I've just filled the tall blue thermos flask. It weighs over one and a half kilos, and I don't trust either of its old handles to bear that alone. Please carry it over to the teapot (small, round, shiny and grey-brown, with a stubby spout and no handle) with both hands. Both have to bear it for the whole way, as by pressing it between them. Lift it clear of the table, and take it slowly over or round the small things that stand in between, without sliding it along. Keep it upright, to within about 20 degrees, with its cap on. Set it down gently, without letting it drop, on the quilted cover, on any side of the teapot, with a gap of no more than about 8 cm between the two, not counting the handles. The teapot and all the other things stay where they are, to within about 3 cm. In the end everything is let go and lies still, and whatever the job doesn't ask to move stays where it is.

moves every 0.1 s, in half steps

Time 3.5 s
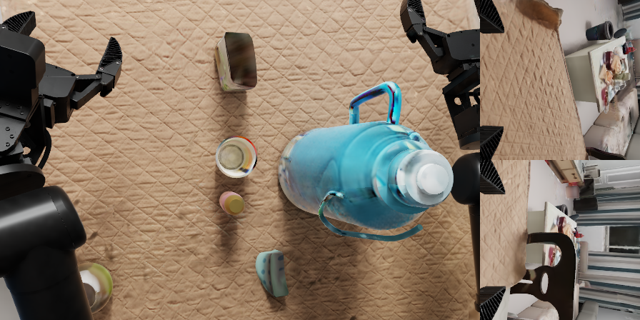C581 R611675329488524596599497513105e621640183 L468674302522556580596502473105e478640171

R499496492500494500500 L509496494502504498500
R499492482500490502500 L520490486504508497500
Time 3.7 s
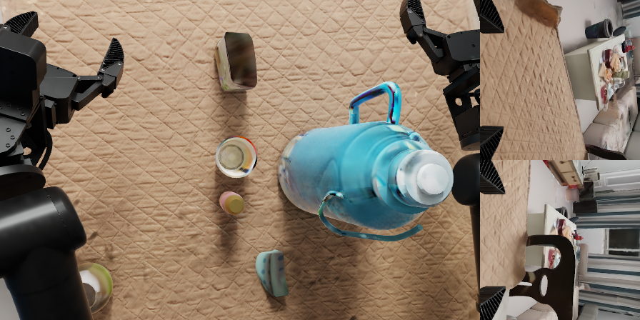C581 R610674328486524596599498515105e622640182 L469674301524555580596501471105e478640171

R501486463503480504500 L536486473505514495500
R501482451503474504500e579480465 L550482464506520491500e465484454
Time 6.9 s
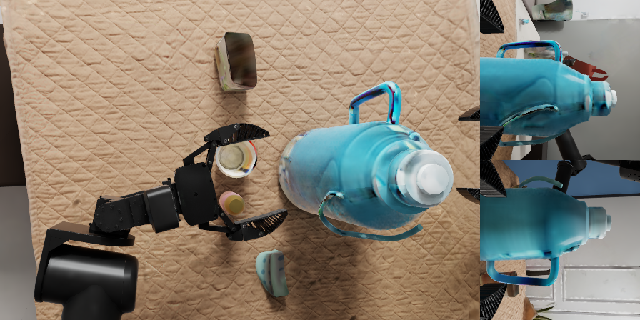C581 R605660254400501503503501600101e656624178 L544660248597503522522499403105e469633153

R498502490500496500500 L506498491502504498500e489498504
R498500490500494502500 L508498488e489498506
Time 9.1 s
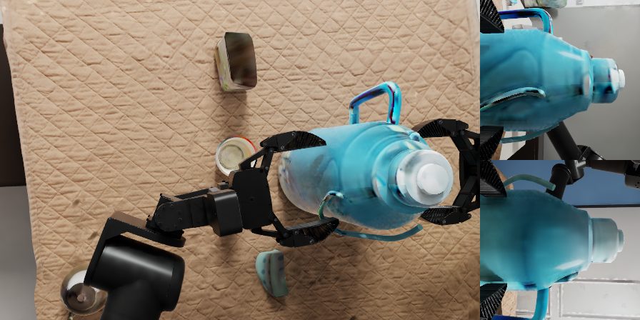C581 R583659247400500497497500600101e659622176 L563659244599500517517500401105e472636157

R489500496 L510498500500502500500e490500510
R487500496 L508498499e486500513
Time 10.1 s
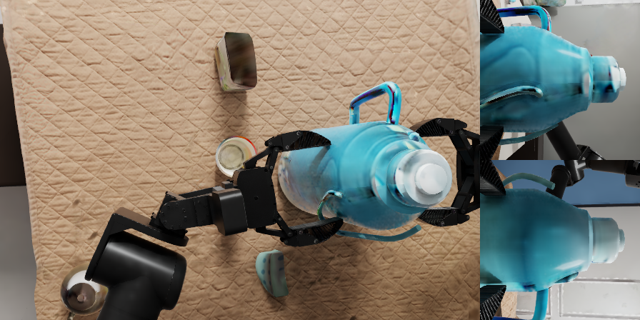C581 R582658247400500497497500600104e659622176 L564658245599500516516500401105e470635159

R485490495 L512486498
R485488495 L512482498503502495490
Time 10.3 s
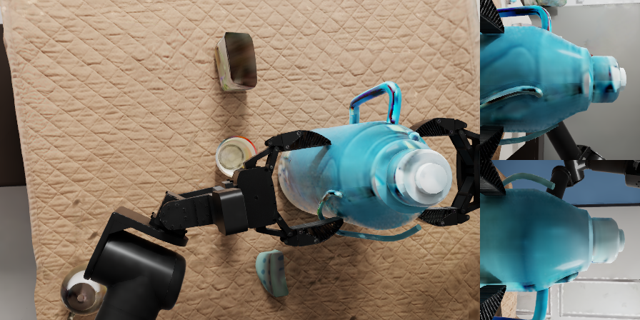C581 R582658247400500497497500600104e659622176 L564658245599500516516500401105e469635159

R485482495 L512476498
R485476495 L512472498
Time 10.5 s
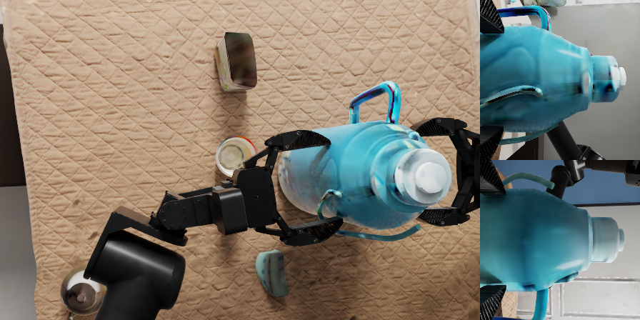C581 R581658247400500498498501600104e659621176 L564658245599500516516500401105e469635159

R485466495503498506490 L512460498
R485456495503498506490 L511450496
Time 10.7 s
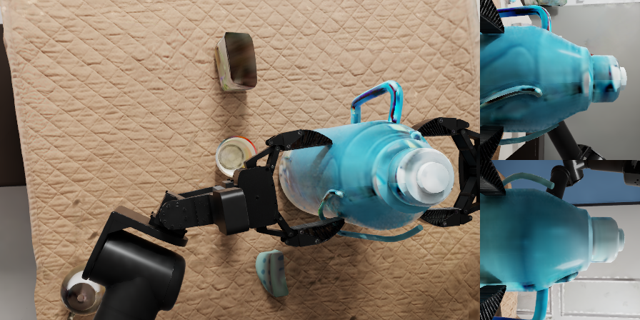C581 R581656247400501498498501600104e661620175 L564656245599501516516500401105e468635159

R484444493503498506490 L511438496503500493490
R486436492503496506490 L511432496503500493490
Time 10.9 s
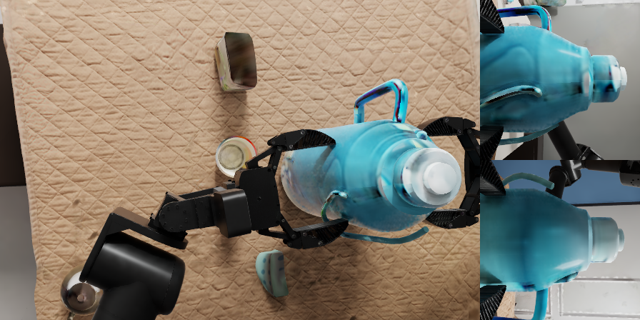C581 R581654247400501498498501600104e662618175 L564654245599501516516500401105e468634158

R484426493503496506490 L507420495503502493490
R480420492503498506490 L505414495503502495490
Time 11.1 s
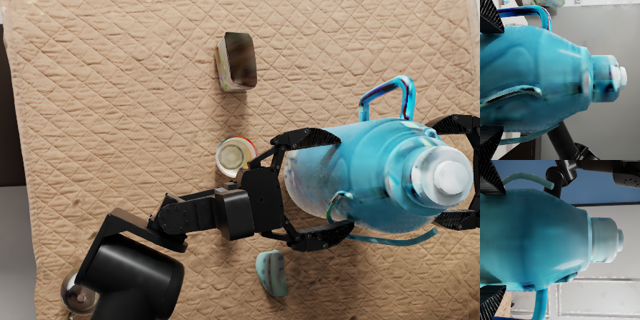C581 R581647247400500498498501600104e666614174 L564647245599501516516499401105e465633157

R478416490505498505490 L501410494503502495490
R475414488505496505490 L496410491503502493490
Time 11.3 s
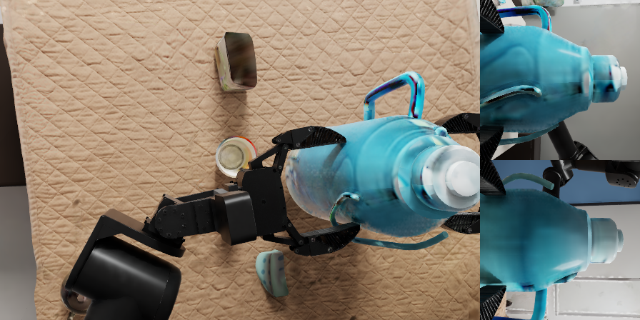C581 R580640247400500498498501600104e669610174 L563640245599501516517499401105e463632157

R471418487503496504490 L492414489503502493490
R469424485503496504490 L490420490503502495490
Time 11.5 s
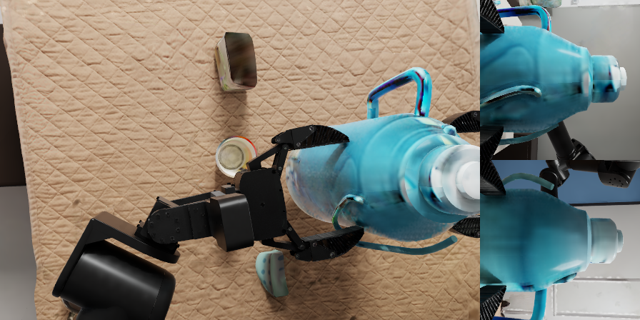C581 R579635247400500498498501600104e671607174 L562635245599501517517499401105e461631157

R471436485503496506490e511480496 L490430490503502495490
R471442485503496506490e507488497 L492436489505502495490
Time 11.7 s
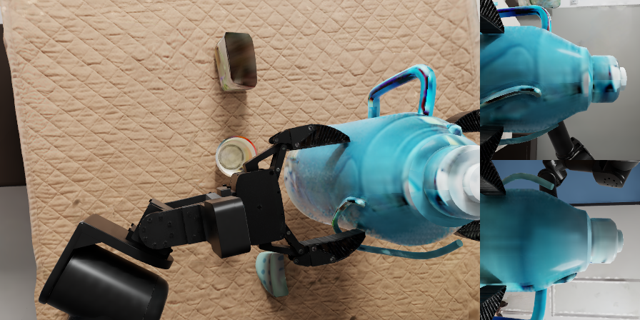C581 R577629246400500498498500600104e673604174 L559629244599501517517499401105e459630156

R473452487503496504490 L494448489503502495490
R475456486503496504490 L494454489503502493490
